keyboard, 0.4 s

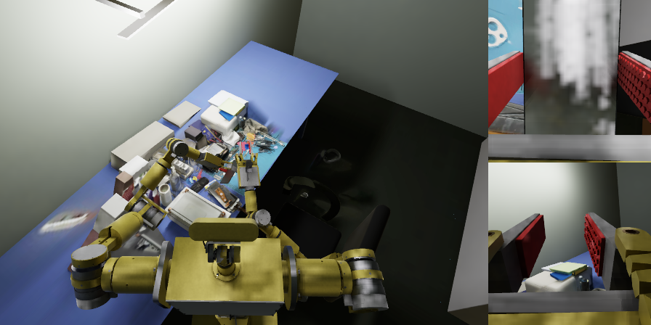R 13 982 782, -9 -26 96, 99 11 12, 34. L -57 1179 772, 71 70 8, 67 -64 -36, 71. Camera 1312, 1 82 57, 100 -1 0

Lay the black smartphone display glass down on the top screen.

R> z2 L> a23 f42 s41 i17 e25 j15 x11
